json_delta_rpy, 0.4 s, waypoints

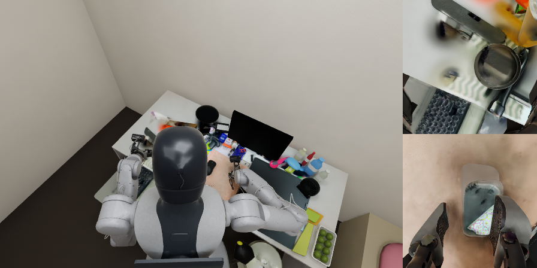R 360 -316 19, 46 5 -89, 1 -100 -5, 44. L 458 241 216, 80 -12 -58, -16 -99 -2, 121. Camera -194 -49 1342, 55 -4 -83, -3 -100 2

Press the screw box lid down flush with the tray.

{"right": {"position": {"x": -1.8, "y": -3.7, "z": 4.9}, "rotation": {"roll": -2.3, "pitch": 0.7, "yaw": 0.0}, "grip": 0.37}}
